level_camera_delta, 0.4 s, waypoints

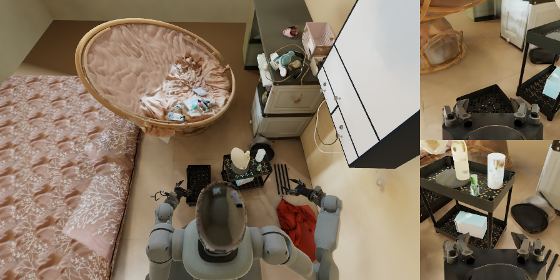R 498 1319 497, -53 58 62, 76 0 65, 74. L -142 1369 516, 36 52 77, 90 1 -43, 74. Camera 1654, 0 85 53, 100 0 0

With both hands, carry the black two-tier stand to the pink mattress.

R497526543498476499491 L610542547503502498492
